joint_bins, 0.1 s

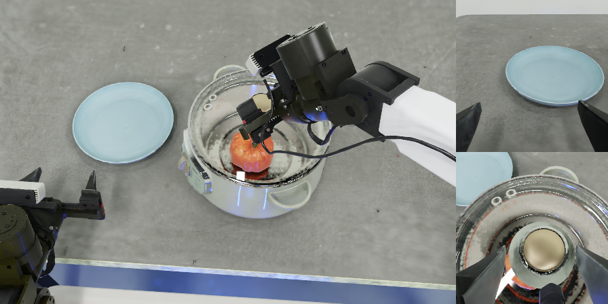R joints 43 89 77 -36 3 1, 325 -18 193, 50 42 -76, 65 -76 0, 64. L joints 1 2 0 -14 3 0, 235 299 97, 95 -2 -30, -1 -100 1, 88. Camera -114 14 753, 53 3 -85, 6 -100 1

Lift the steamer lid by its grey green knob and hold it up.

128 129 128 129 129 128 70 128 128 128 128 128 128 255
